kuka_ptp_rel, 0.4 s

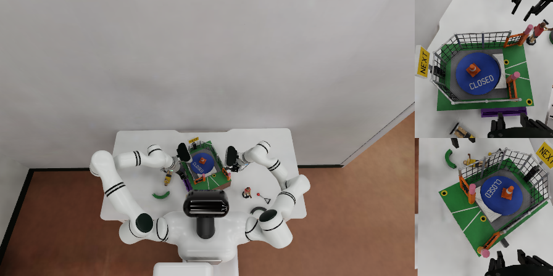R joints 43 89 -99 -99 -116 -97 145, 360 -134 226, 17 29 -94, 98 -12 14, 29. L joints -77 -53 159 106 77 48 -177, 313 118 244, 10 -26 -96, -93 -37 0, 34. Camera -129 -25 1441, 48 2 -88, -1 -100 -2

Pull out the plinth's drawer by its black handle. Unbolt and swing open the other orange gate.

R: PTP_REL {A1 -1.34, A2 1.31, A3 -3.68, A4 4.15, A5 -3.70, A6 6.34, A7 -10.51}
R: GRIP(30.2)
L: PTP_REL {A1 -3.70, A2 -9.36, A3 -2.28, A4 -4.19, A5 4.94, A6 3.17, A7 -8.23}
L: GRIP(32.6)
